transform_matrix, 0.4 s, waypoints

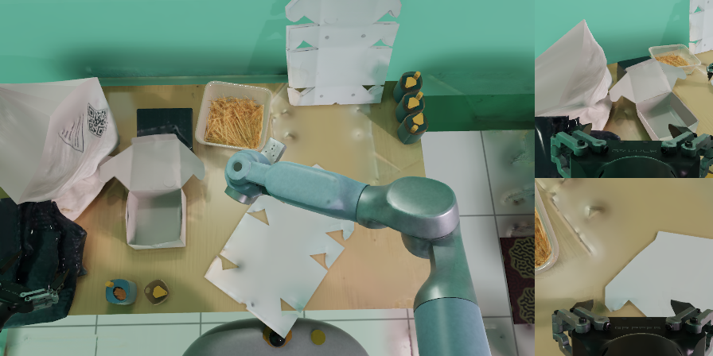R 504 -24 21, 18 -24 -96, -55 -83 11, 103. L 295 462 252, 75 -28 -60, -36 -93 -2, 104. Camera 163 18 1208, 29 -1 -96, -2 -100 0
right matrix: 0.817 -0.549 0.175 0.504 -0.507 -0.829 -0.238 -0.024 0.276 0.105 -0.955 0.021; gripper: 0.103
left matrix: 0.557 -0.361 0.748 0.295 -0.229 -0.932 -0.280 0.462 0.799 -0.015 -0.602 0.252; gripper: 0.104

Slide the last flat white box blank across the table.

right matrix: 0.817 -0.549 0.174 0.503 -0.507 -0.829 -0.236 -0.023 0.274 0.105 -0.956 0.011
